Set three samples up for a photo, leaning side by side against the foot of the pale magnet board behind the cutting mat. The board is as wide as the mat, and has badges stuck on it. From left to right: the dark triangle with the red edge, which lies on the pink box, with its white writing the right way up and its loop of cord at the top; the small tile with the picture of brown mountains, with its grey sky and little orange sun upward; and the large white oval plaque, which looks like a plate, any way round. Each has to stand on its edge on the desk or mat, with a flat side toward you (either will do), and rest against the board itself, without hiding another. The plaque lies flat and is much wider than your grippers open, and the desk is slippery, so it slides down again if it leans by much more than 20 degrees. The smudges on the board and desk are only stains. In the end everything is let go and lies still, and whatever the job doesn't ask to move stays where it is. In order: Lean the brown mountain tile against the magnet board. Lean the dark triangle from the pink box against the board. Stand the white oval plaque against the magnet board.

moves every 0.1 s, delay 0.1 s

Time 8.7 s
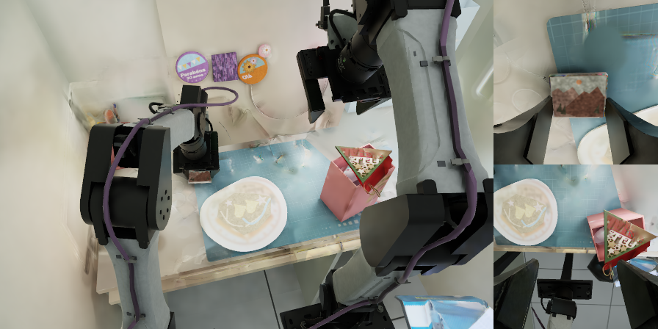C552 R539601360488589545597501524087 L469668376497592539600501506057

L517465527530497502490
L520471531532496502490
L524476535533496502490
L525475539535495501490
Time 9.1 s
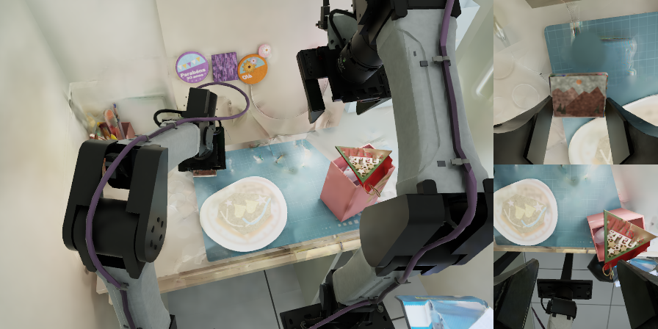C552 R539601360488589545597501524087 L474664378493581558600504507057

L526472542538494501490
L527468543539494500490
L527465543540494499490
L527463544541494499490
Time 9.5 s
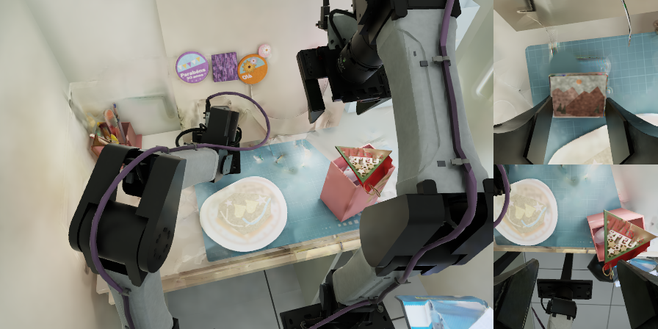C552 R539601360488589545597501524087 L482664383489563577599506509057

L527467542540493499490
L526473539538493499490
L526478535536494500490
L525476532537494500490
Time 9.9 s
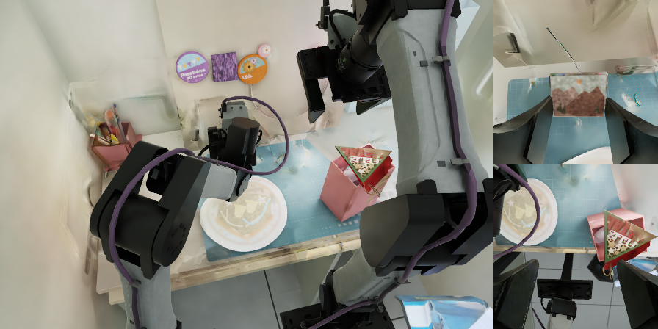C552 R539601360488589545597501524087 L491660392485537592599504514057

L524476531536495500490
L524476529535495500490
L518481527528496499490
L514481526522497498490
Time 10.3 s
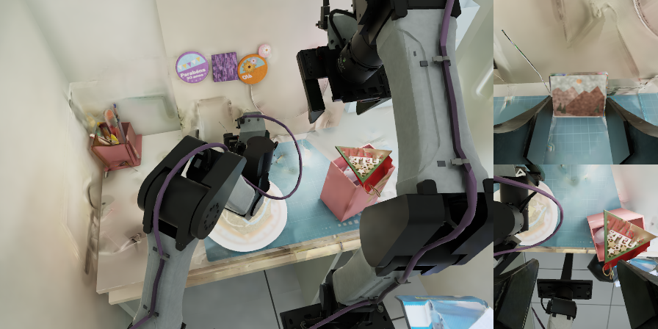C552 R539601360488589545597501524087 L498663398482514597598505517057

L509482522516497497490
L508486518512498497490
L508493515509499497490
L508498513507500498490
